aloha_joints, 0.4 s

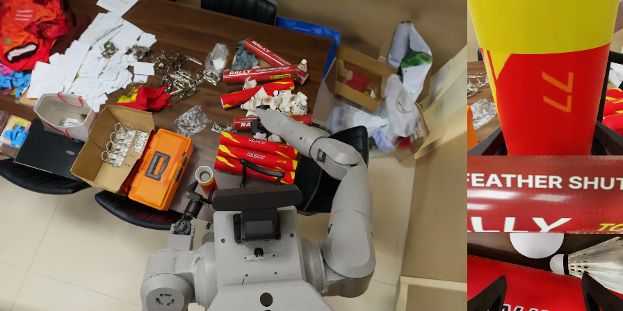R joints -53 -23 88 55 -125 -45 -50, 619 -119 73, -1 -4 -100, 1 -100 4, 66. L joints -42 13 -3 -113 8 -17 21, 343 152 249, 87 -49 -4, -49 -87 0, 67. Camera 42 51 1575, 30 -1 -95, -6 -100 -1
[-0.726, 0.231, -0.052, -1.973, 0.131, -0.301, 0.373, 0.74, -0.924, -0.410, 1.537, 0.965, -2.186, -0.783, -0.867, 0.74]

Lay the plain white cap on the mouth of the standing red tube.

[-0.726, 0.231, -0.052, -1.973, 0.131, -0.301, 0.373, 0.67, -0.911, -0.373, 1.537, 0.885, -2.117, -0.736, -0.759, 0.91]
